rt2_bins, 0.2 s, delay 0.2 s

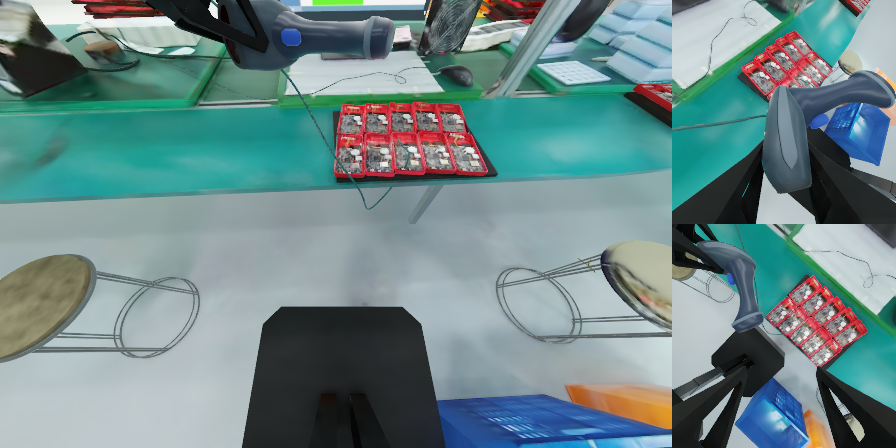R 484 -120 329, 22 31 -92, 71 -70 -7, 79. L 523 129 219, 28 -61 -74, -74 -63 24, 41. Base. Camera 217 25 305, 50 0 -87, 0 -100 0

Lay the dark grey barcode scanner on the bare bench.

0 127 134 127 127 128 128 51 129 119 128 126 129 125 243 128 128 128
